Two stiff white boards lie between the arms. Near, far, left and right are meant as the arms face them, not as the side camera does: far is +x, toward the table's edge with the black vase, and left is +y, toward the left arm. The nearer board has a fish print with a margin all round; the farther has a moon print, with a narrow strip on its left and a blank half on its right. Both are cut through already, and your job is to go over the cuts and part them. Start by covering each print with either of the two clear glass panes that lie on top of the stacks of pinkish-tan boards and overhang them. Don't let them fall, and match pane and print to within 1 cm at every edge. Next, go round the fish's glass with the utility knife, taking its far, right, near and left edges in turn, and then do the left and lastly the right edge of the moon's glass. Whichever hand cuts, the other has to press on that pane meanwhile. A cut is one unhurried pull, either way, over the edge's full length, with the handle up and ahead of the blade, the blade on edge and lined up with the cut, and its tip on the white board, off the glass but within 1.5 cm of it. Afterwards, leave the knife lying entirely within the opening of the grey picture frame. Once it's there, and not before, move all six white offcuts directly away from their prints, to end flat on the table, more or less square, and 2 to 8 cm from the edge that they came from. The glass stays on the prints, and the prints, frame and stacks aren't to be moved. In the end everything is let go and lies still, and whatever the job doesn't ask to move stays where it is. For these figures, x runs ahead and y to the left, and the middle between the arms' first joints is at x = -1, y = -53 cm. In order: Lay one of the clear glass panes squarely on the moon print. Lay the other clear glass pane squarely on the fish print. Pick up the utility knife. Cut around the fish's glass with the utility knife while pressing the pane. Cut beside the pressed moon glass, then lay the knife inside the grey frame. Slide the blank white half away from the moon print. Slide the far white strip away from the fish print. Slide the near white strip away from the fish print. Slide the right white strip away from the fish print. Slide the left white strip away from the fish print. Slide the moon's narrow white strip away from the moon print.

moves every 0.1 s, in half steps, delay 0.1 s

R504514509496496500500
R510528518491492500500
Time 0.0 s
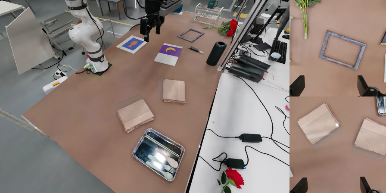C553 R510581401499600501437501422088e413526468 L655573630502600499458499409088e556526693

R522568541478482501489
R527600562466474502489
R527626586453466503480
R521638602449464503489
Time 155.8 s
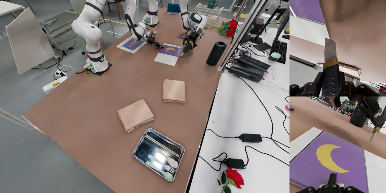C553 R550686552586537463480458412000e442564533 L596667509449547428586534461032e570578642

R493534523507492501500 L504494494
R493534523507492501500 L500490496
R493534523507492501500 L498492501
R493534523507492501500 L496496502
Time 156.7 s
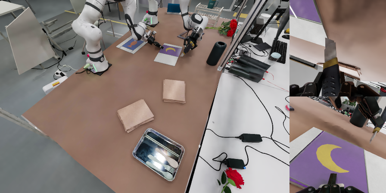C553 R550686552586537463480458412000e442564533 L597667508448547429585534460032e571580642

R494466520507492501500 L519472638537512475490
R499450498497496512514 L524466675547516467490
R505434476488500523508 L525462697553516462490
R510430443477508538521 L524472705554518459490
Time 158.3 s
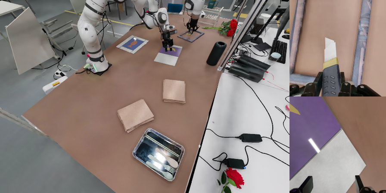C553 R560676517521584450546447429078e456556505 L634673607514596525579504439032e550543655

R549506472540464557505 L570514640525542467490
R557512475549458553505 L545530598516532478490
R560516478556454548500 L523546562510522487490
R566518480564448537500 L505550526504514494490
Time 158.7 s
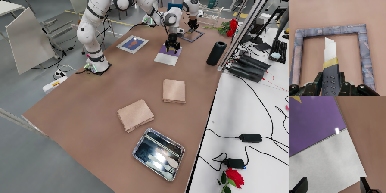C553 R566677509499596472572481433087e463561492 L645676627534588533568502426032e547543655

R569518483570446531500 L501546506502510495490
R562520492563452520500 L500530500500508496490
R556522499557460515500 L498516496498506496490
R543524514538476507500 L498506495
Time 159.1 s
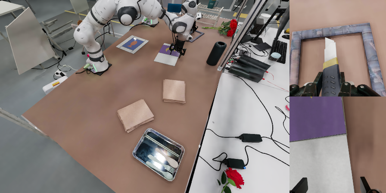C553 R573681502486599503588514454087e471573478 L646682629537587534565502424032e547546652

R530526524521486504500 L498502495
R520522531509494500500 L498502496
R510516533 L497502497
R507504525 L496502500
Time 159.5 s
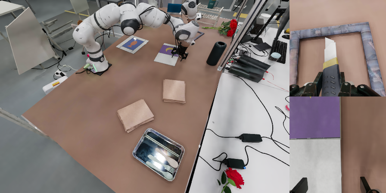C553 R577687502482597514591522464087e475585474 L646682629538587533564501423032e547546651

R507496521 L496502502
R509490516 L497500503
R509488516 L500498504
R509486516 L502498504
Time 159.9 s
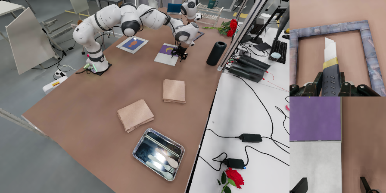C553 R576689503482597515591522464087e475586475 L645683629538587532563500423032e547546651

R509486516
R509486516
R509486516
R507488512
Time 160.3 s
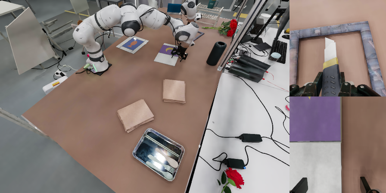C553 R577689503482597515591522465087e475586475 L646683629539586532563500423032e547546651

R503492507
hold
hold
R498502495
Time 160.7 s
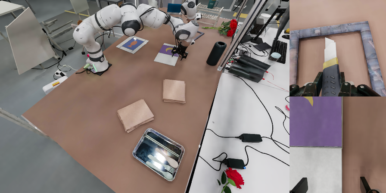C553 R578688505483597515591521465087e475586476 L646683629539586532563500423032e547546651

R498502495
R500502496
R500502496
R500500496
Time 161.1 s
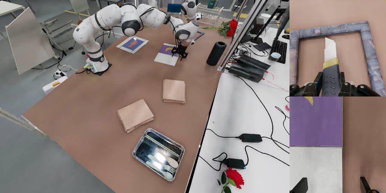C553 R577688505483597515591522465087e475586476 L646683629539586532563500423032e547546651

hold
hold
hold
hold
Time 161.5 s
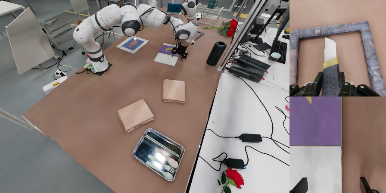C553 R577688504483598514591521464087e475587476 L646683629539586532563500423032e547546651

L499504498
L498508496
L495520493500498500490
L493532490
L494538492
L497540493
L502534495
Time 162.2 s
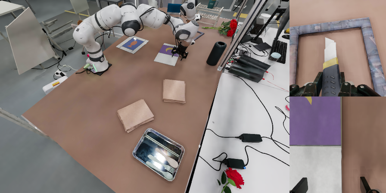C553 R578688504483597514591521464087e475587476 L644685628539586532564500423032e547547650

L505530496
L507522497
L508518494
L508516494
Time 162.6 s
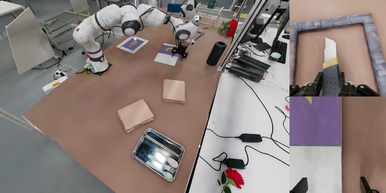C553 R578688504483597514591521464087e475587476 L643688628539586533563501423032e547549649

L508514494
L508514494
L508514494
L508514494
L505512496
L503510497
